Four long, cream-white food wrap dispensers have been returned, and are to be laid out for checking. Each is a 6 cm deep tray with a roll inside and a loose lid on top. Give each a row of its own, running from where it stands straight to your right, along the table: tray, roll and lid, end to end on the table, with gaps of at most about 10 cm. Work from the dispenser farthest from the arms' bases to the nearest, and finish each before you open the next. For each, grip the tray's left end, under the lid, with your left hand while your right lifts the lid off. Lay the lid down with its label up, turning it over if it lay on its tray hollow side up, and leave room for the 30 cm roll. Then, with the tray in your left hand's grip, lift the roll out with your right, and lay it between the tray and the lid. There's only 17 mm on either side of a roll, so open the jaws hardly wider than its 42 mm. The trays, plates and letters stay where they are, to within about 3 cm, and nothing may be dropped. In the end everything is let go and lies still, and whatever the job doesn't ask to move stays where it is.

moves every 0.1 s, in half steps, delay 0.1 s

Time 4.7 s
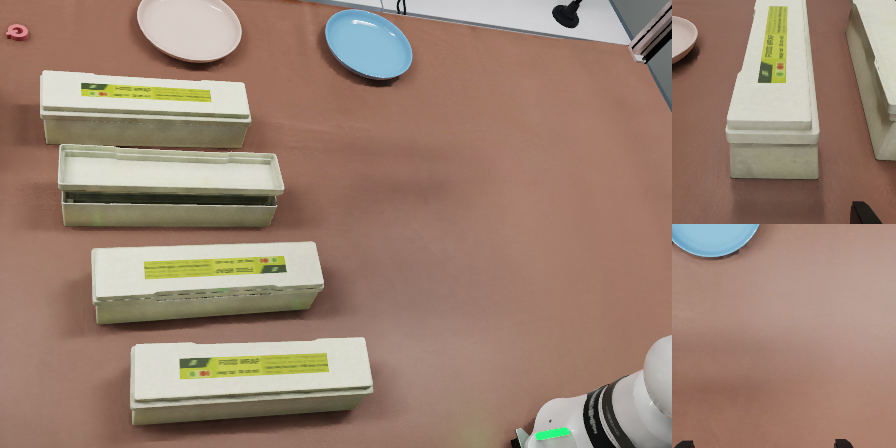C554 R638614457497600505596502526072e667552337 L428696421584550520523500403089e347606306

R411542475506474513500 L508512502
R415540473506474513500 L508512502
R417538472507474512500 L508514502
R417536472507474512500 L508516502
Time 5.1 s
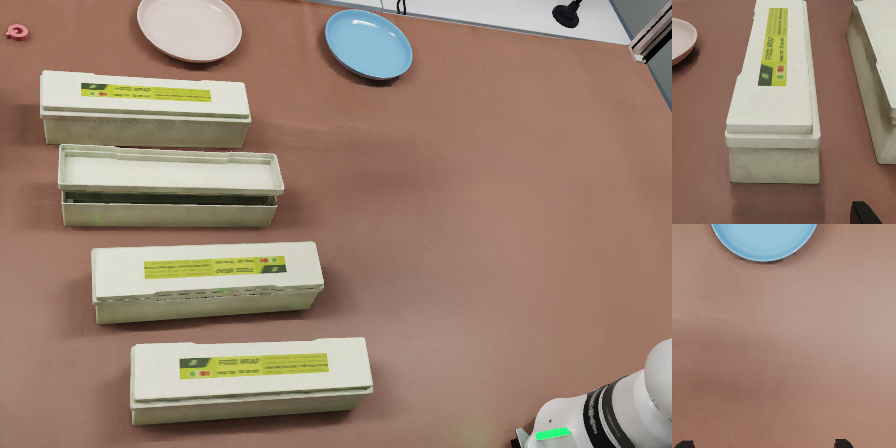C554 R627621456492600506593505537072e666552337 L429696421585549520523500403089e347607306

R417538472507472512500 L508516502
R417538472506472510500 L507518500
R417538472505474511500 L507520500
R416538475506474513500 L507520500
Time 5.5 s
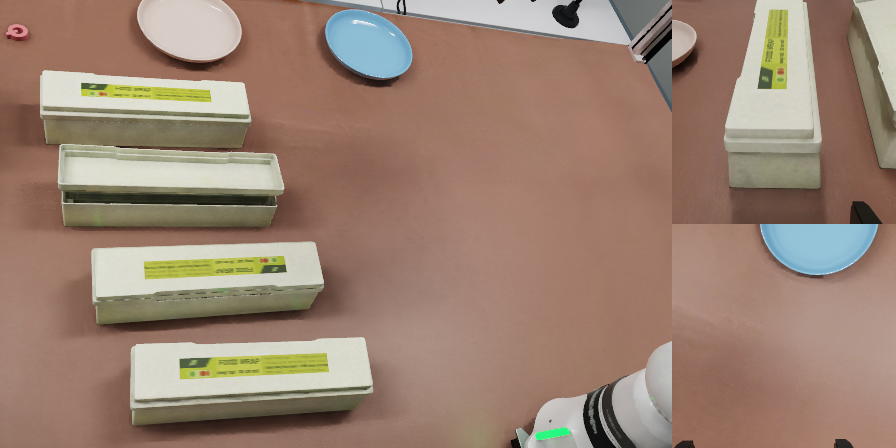C554 R614628454488599508586507550072e664552336 L430697422585549520523500403089e347607307

R414540478506474513500 L508520502
R414542483506474513500 L510520501
R412544487505474511500 L510522501
R411548489505474511500 L510522501
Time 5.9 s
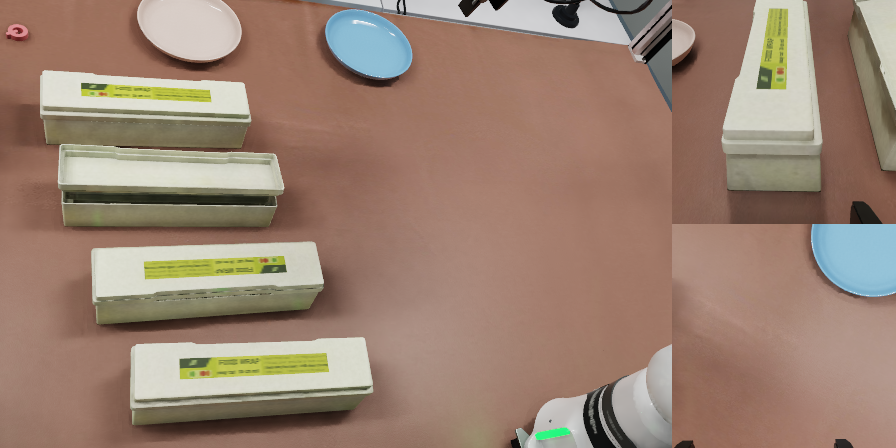C554 R601635450482598509578509562072e662552337 L432698422585549520523500403089e347608308

R408548491505472511500 L510522501
R408550491504472514500 L510522501
R408550491504474514500 L511522503
R409548493503474512500 L511522503
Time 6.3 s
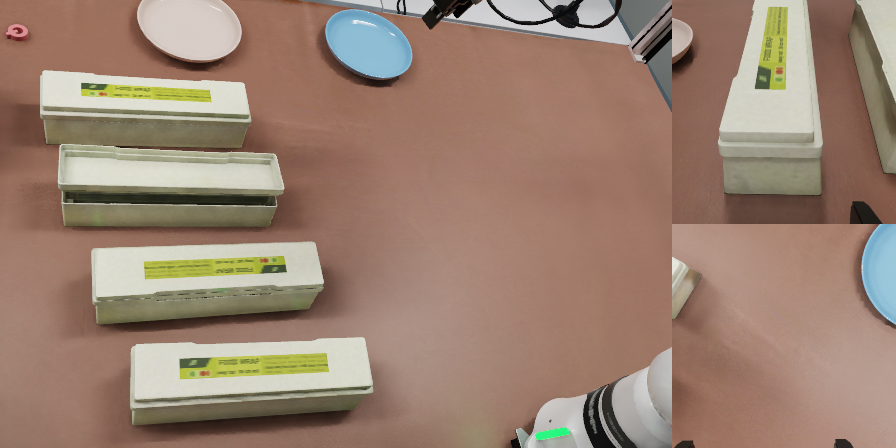C554 R589642448478597509569510572072e660553339 L434699422585549520524500403089e348609309

R409548493505474511500 L511522503
R406546492505474511500 L509522504
R404546494504474514500 L509524504
R404546494504474514500 L509524504
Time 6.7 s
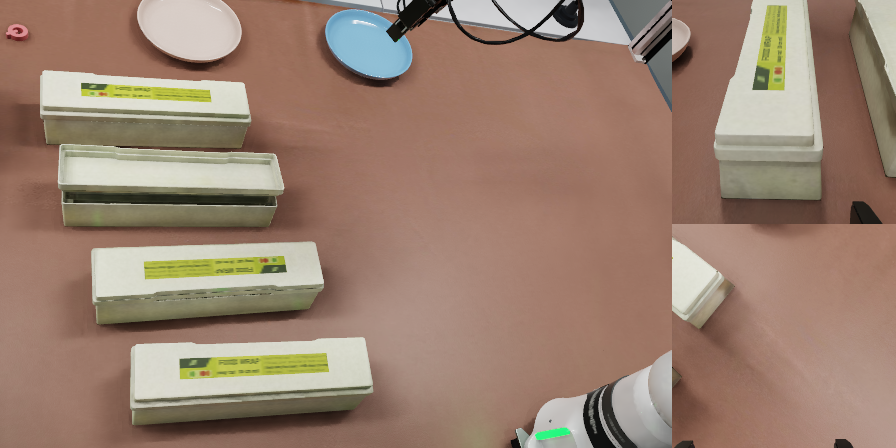C554 R576651446472596508557510581072e657556344 L436700422585549520524500403089e348610310

R405544495503472512500 L509524504
R404544496503472512500 L510522505
R400542498503474512500 L510522505
R397542501504474514500 L509522506
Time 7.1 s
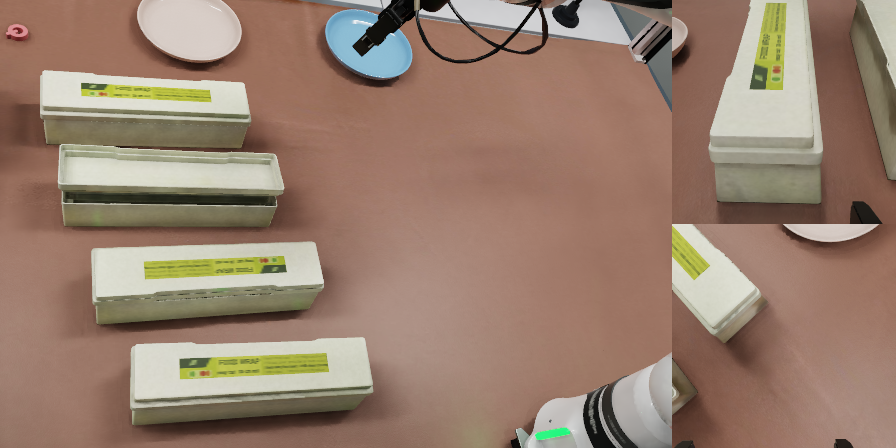C554 R565657444469595506547510588072e653558348 L438702423585549520524500403089e349611312

R397542501504474514500 L509522506
R397542501504474514500 L507522507
R397542501502474515500 L507522507
R397544501502474515500 L507522507
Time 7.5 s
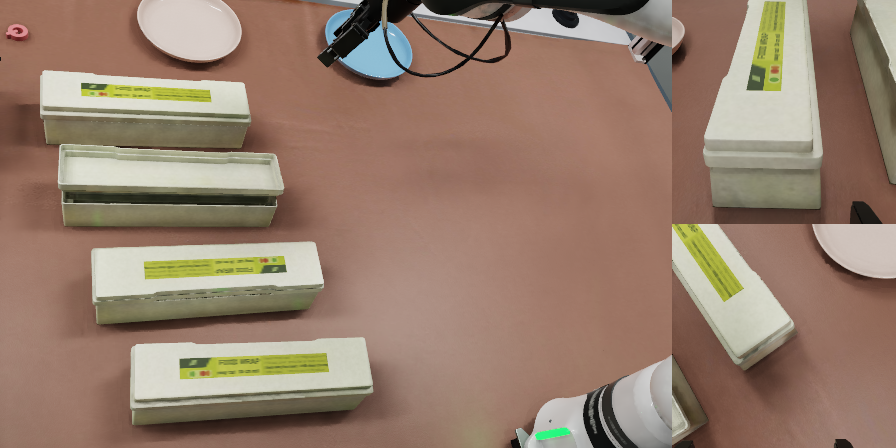C554 R553665442464593504534509593072e649563354 L440703423585549520524500403089e349611313

R397544501502474515500 L505522508
R397544501504474514500 L505522508
R397544501503474512500 L505522508
R397542501503472512500 L504522510
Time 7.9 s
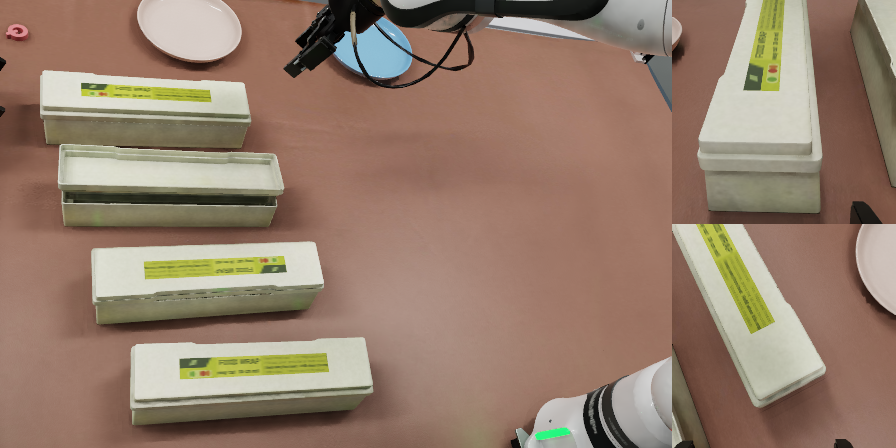C554 R538673440459591501520508598072e644570361 L442704423585549520524499403089e350612314

R397542501505472511500 L504522510499504503500
R396544503506472513500 L504520510
R397546505507474512500 L503520512
R398548507507474512500 L502520511
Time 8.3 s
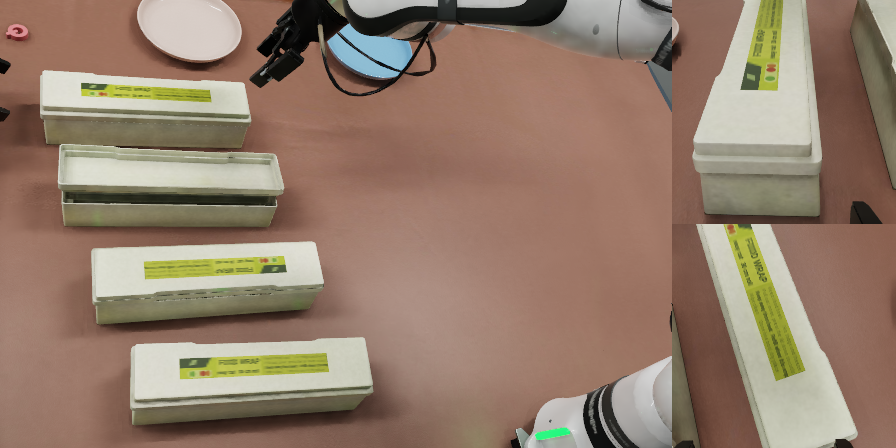C554 R525680438455589496506507600072e638579367 L443705423585549520523499403089e350613315

R398548507507474512500 L502520511
R400546506507474512500 L501520509
R405542507506474510500 L501520509
R423532508505480508500 L501518509
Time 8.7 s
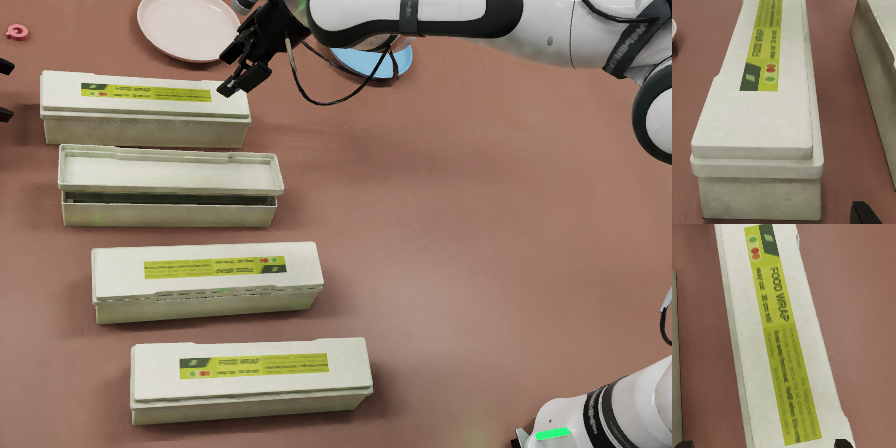C554 R515687437453588493495505600072e632587371 L444706423585549520523499403089e351614316

R434526508503482508500 L499518510
R445520506501484506500 L498518508
R451514505501486506500 L496518509
R457510506503488505500 L496518509
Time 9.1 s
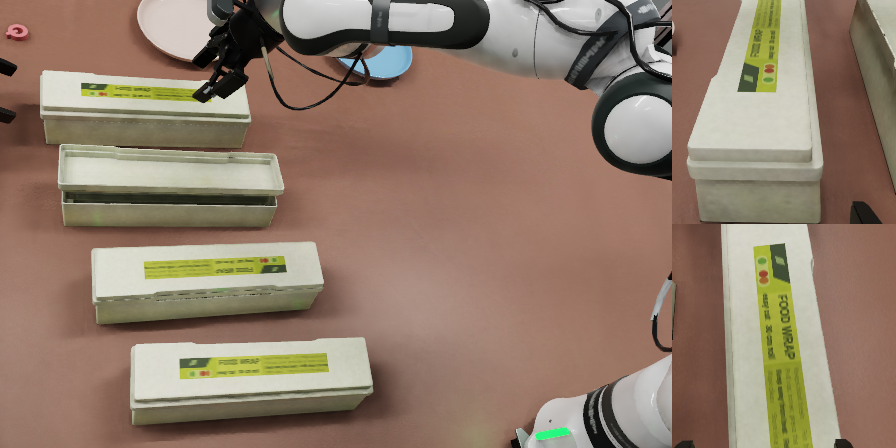C554 R505692436450586491486502599072e627597373 L445706423585549519523499403089e351614316

R464506503502490503500 L496516509
R469506503501490502500 L496516509
R472504501499490503500 L498514508
R473506502499490503500 L499510506
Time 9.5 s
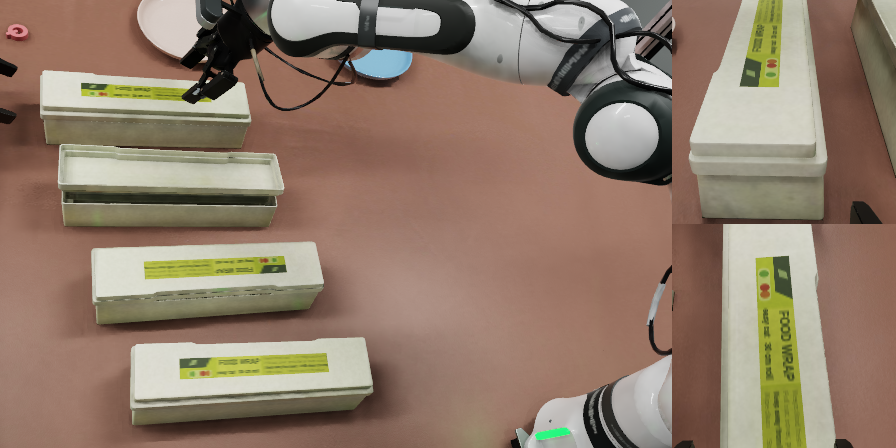C554 R502694436450586490482501598072e625601374 L445708424585550519523499403089e352614317

R473508502500492504500 L501506502
R473508502500492504500 L500504500
R475506501501492502500
R479502501501494502500
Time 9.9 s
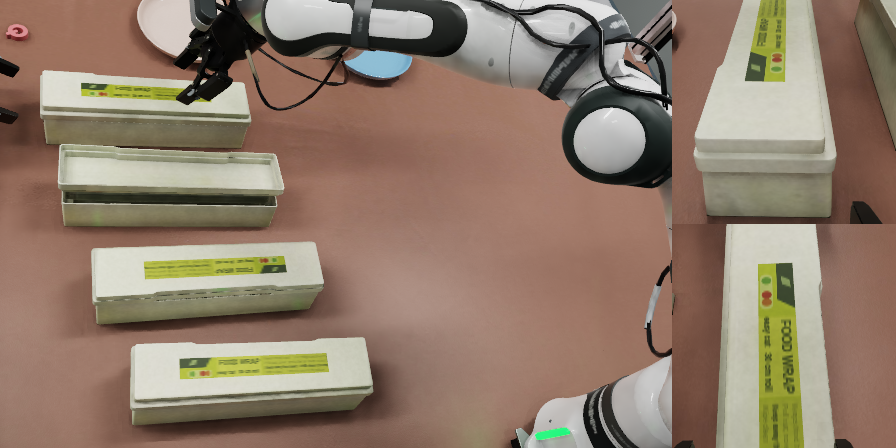C554 R500695436449586489480501598072e624604374 L445709425584550519523499403089e352615318

R485498502
R489496502
R492496503
R492496503
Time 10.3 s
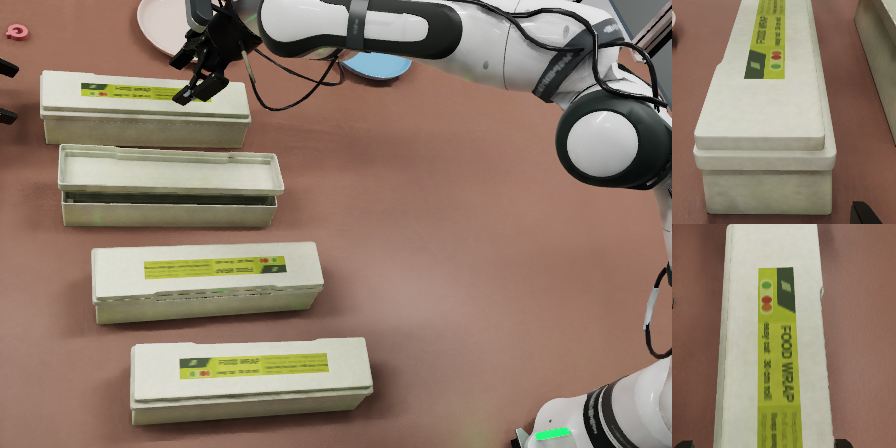C554 R499695436449586489479500598072e623606374 L445709425584550519522500402089e352615318

R492498503
R494500501
R496502500
hold
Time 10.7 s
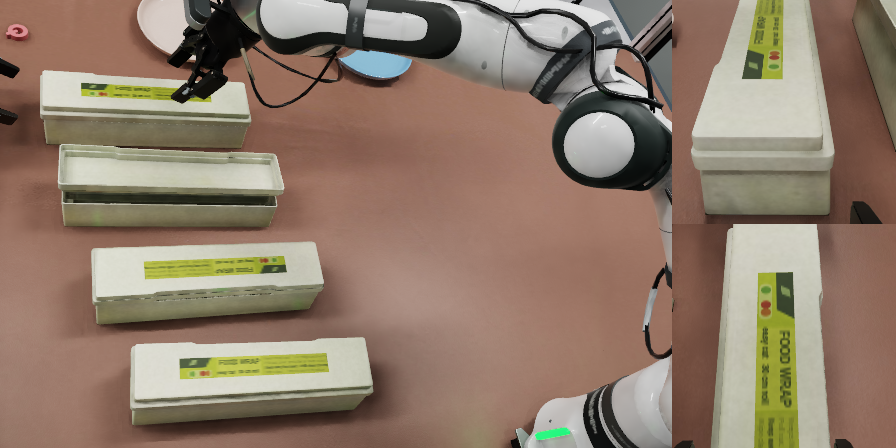C554 R498695437449585489478500598072e623607374 L445709425584550519522500402089e352615318

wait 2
R502496499
R503496498
R503498498
R503498498
R503498498
R503498498
R503498498
R503498498
R503498498
R503498498
R503498498
R503498498
R503498498
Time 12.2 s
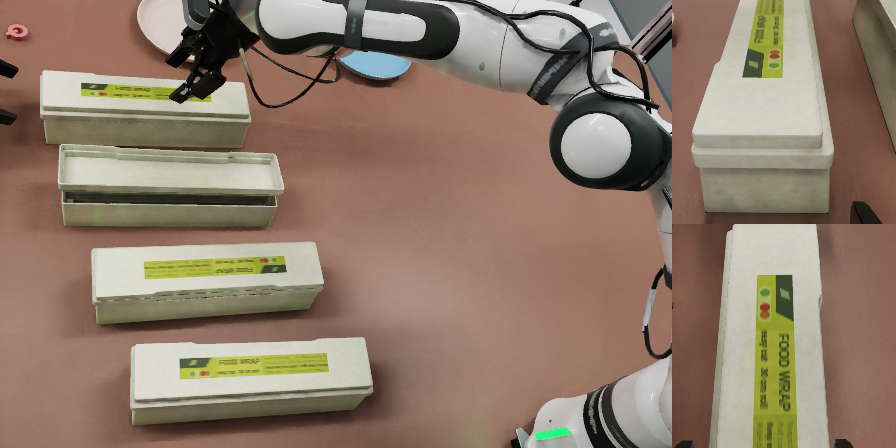C554 R497695437449585489478500598072e622608374 L445709425584550519522499402089e352615318

R503498498
R496510498499500498517 L510504501
R490520495499500498517 L518508503
R480536494500500500517 L528516506
R466548495 L537522510
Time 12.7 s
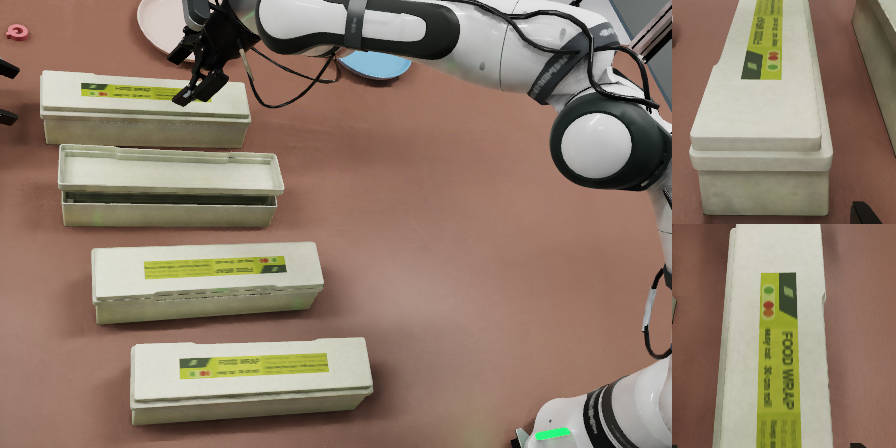C554 R497696436450585488477501597089e622608374 L446709424585550518521499402089e352616318

R460556496 L537526515
R454558502 L535528518
R460546511 L522526517
R468532517 L509524515
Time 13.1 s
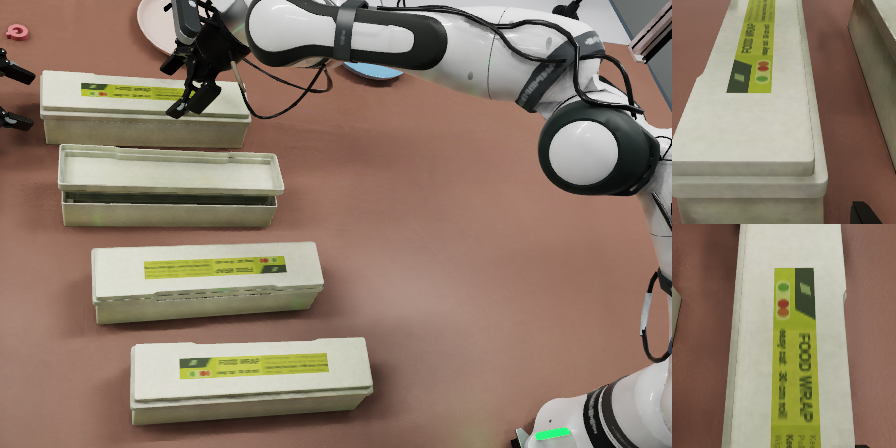C554 R495701433450586486476502597089e620611374 L452711424586549518521499402089e353618320

R477520519 L498520513
R483512518 L496518512501496506500
R483510515 L495518510501496506500
R484508512 L496518509
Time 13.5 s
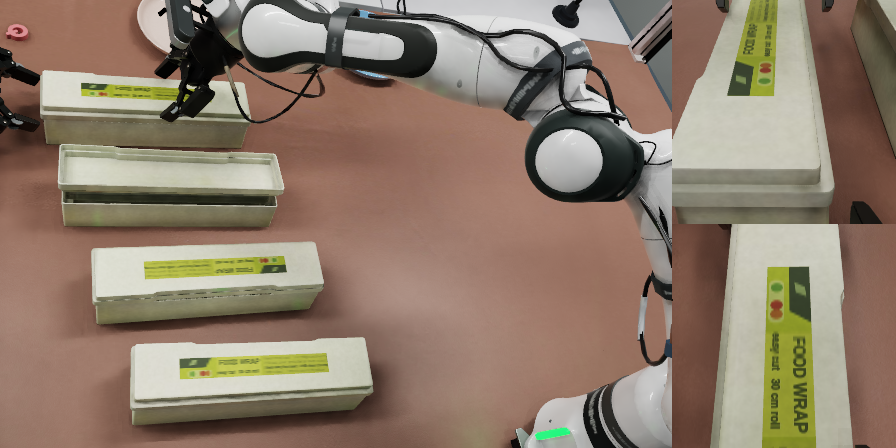C554 R493703434450585487476501597089e619616374 L453711425586548518522499402089e354619321

R487504513 L500516504
R490500511 L502512503
R494494513 L500508504
R497488511 L500506504
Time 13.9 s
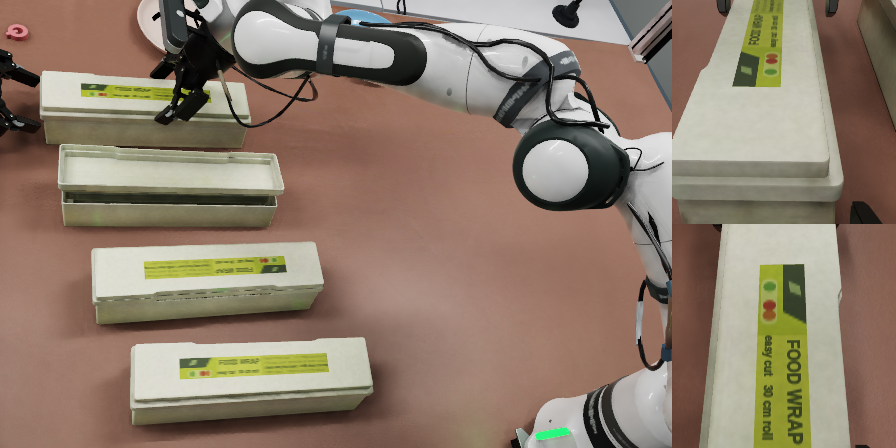C554 R491706434449585488477500597089e617619373 L453713426585550519523500403089e355619322

R501488506 L500504504
R503494501 L501504502
R502498496
R504500495 L502502499
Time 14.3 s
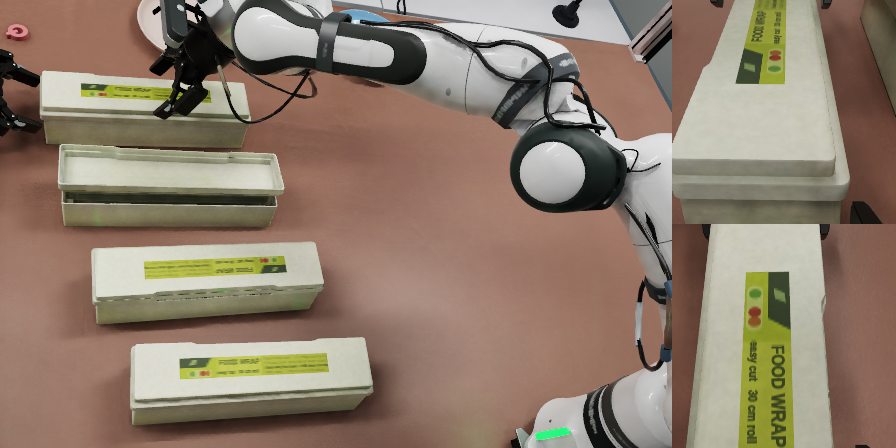C554 R491704436449585489478500598089e617619373 L453714426584550520523500403089e355619322

R504500495
R502500496 L500500500
R502500496 L503500501
R502500496
hold
L503502501
hold
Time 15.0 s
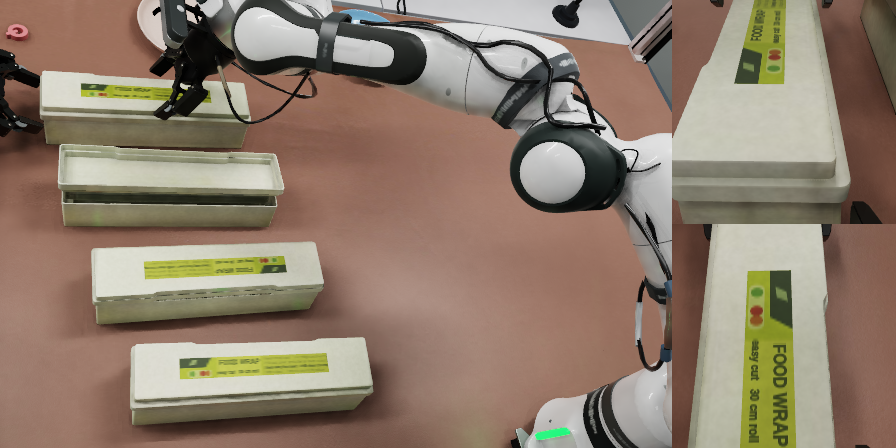C554 R491705435449585488478500598089e617619373 L453714426584550520523500403089e356619323

R501500497
R499504498 L506502501
R496506498 L508504502
R493508497 L511506503
R492512498 L514508503
R490516499 L515508505
R488518500 L515508505
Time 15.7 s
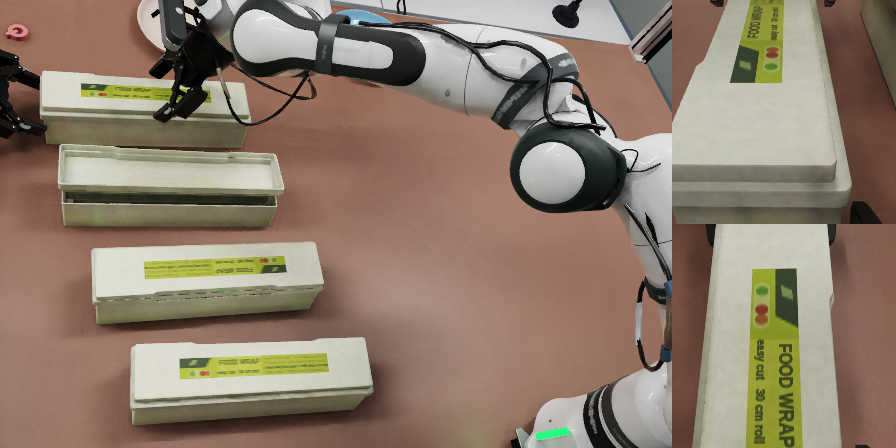C554 R491705434449585488478500597089e617620373 L455715426584551519522500403089e356619324

R488518503 L515506505
R489516505 L513506506
R488512507 L510506505
R487510510 L509504506
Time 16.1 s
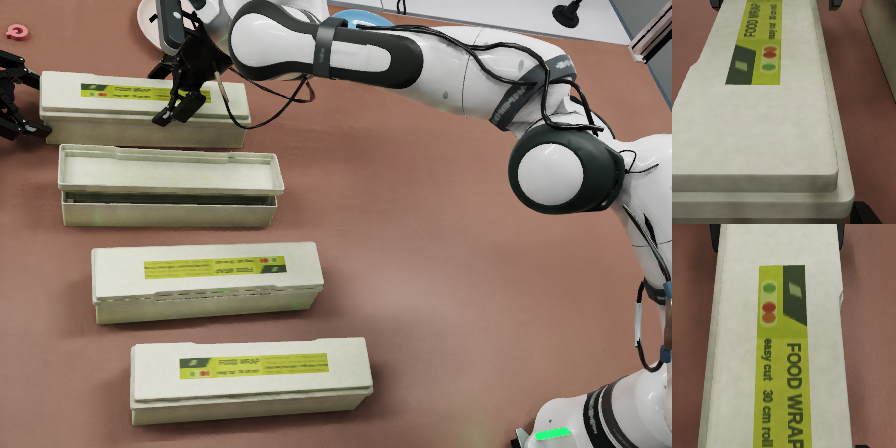C554 R491707433450586487477501597089e616620372 L456716427583552519522501402089e358620325

R489508512 L508502505
R489508512 L505502504
R489506512 L505500504
R492506510 L504500502
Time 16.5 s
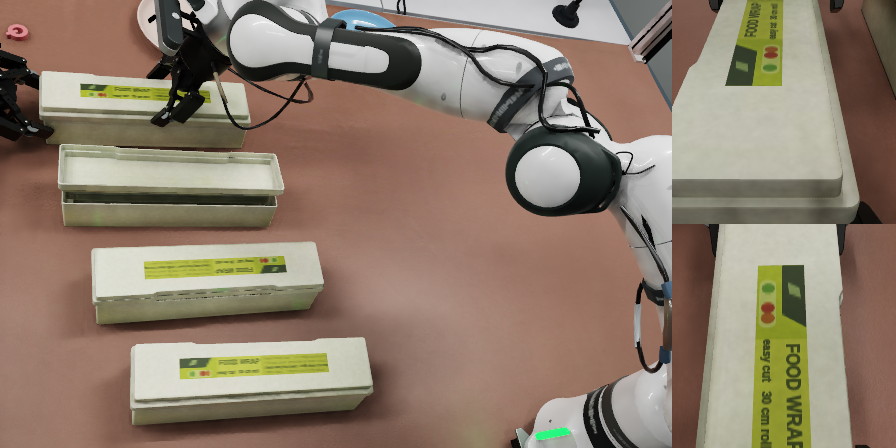C554 R490707433450585487477501597089e616621372 L457716427584552519522501402089e358620325

R495502510 L504500502
R495496510 L504500502
R496492509 L504500502
R499492506 L502498503
